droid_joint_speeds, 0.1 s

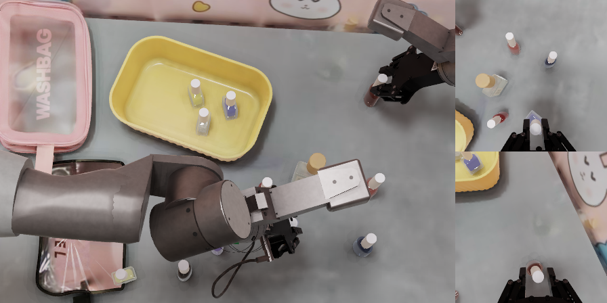R joints 90 36 -116 -60 57 19 47, 565 -174 76, 16 44 -88, 94 -34 0, 29. L joints -88 33 98 -123 -112 51 32, 308 -41 145, 16 -44 -88, -94 -35 0, 16. Camera 147 30 966, 30 3 -95, 10 -99 0

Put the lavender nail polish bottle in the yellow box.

[0.00, 0.00, 0.00, 0.00, 0.00, 0.00, 0.00, 0.57, -0.08, 0.35, -0.08, 0.08, 0.49, 0.24, -0.69, 0.92]
